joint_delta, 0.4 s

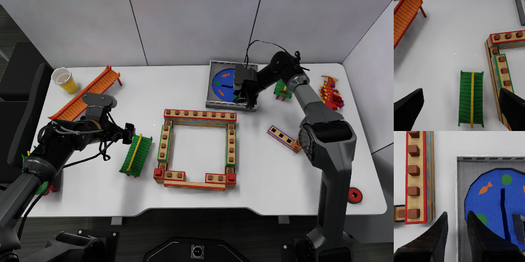R joints 11 136 -114 30 67 -86, 486 -126 94, 6 50 -87, 99 -10 1, 23. L joints -12 74 -50 -1 39 0, 314 244 196, 48 -9 -87, -19 -98 1, 98. Camera 2 -5 852, 42 2 -91, 1 -100 -2

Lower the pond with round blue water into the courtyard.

R512520509506470494499 L506491499506486496501
